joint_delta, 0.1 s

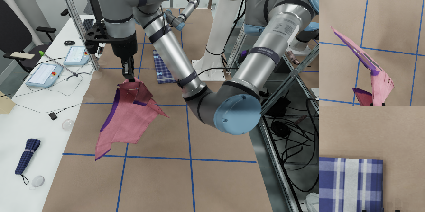R joints 34 -73 101 -79 113 55, 416 -289 22, 0 -1 -100, 15 -99 1, 44. L joints -110 -125 -109 -18 -133 20, 497 700 587, 0 0 -100, 10 -99 0, 12. Camera 379 1116 1001, 3 -58 -81, -100 -3 -1

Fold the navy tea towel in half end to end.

R500500496503499503501 L500500500500500500488
